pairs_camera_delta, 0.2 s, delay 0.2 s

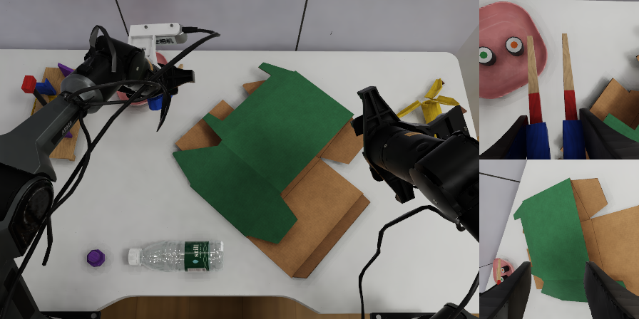R 189 -33 642, -11 -20 97, 40 89 23, 46. L -156 -143 847, 9 0 100, 99 -7 -9, 46. Camera 856, 1 -39 -92

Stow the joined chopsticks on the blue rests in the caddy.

R: position x=-2 y=-5 z=+0 rotation rx=+1.3 ry=-0.1 rz=+0.4 grip=-1 | L: position x=-26 y=-2 z=+6 rotation rx=-2.2 ry=-3.9 rz=+2.7 grip=-1
